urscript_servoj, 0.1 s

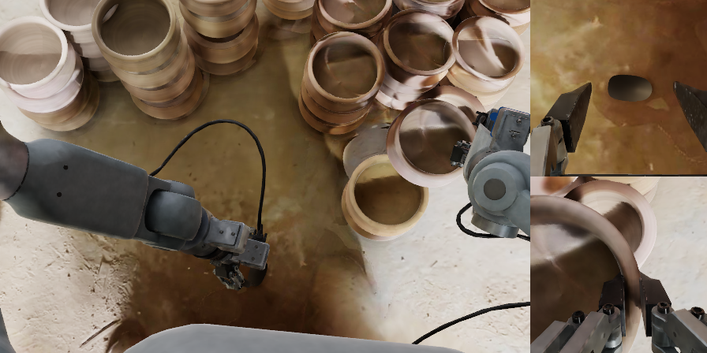R joints -33 34 -31 104 102 -19 57, 486 -296 209, 49 -12 -86, -20 -98 2, 12. L joints -8 -57 108 -93 -44 11 8, 272 53 77, -7 -43 -90, -99 16 0, 66. Camera 100 20 1197, 29 3 -96, 10 -100 0
servoj([-0.5783, 0.5926, -0.5457, 1.8075, 1.7800, -0.3280, 0.9912]) # right
rq_move(225) # right
servoj([-0.1437, -1.0022, 1.8810, -1.6224, -0.7731, 0.1945, 0.1388]) # left
rq_move(89) # left

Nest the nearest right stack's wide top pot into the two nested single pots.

servoj([-0.6245, 0.6003, -0.5698, 1.8910, 1.7587, -0.2687, 1.0554]) # right
rq_move(255) # right
servoj([-0.1432, -1.0008, 1.8818, -1.6213, -0.7735, 0.1971, 0.1366]) # left
rq_move(87) # left
